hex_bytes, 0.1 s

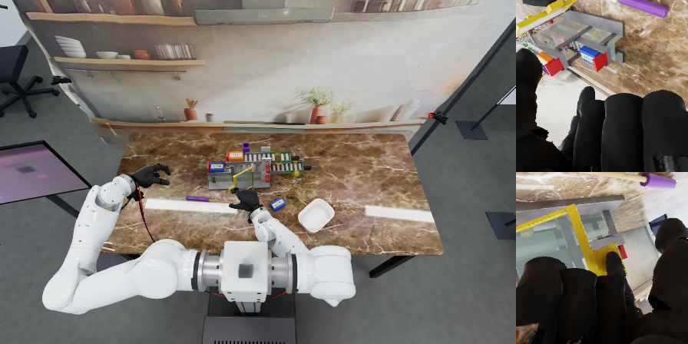R -106 1154 564, -92 37 14, -10 12 -99, 45, tips -4 -111 212, 8 -174 198, -24 -127 100, -12 -128 91, 9 -120 81. L -374 995 573, 89 45 -1, -20 42 88, 52, tips -39 112 206, -24 173 201, -28 125 101, -16 123 93, 2 118 87. Camera 1264, 0 85 53, 100 0 0

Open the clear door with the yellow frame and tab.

7FD7E881380080080089D8008008008008008008008008008008008008008008008008008008008008007E9800800800800800800800800800800800800800800800
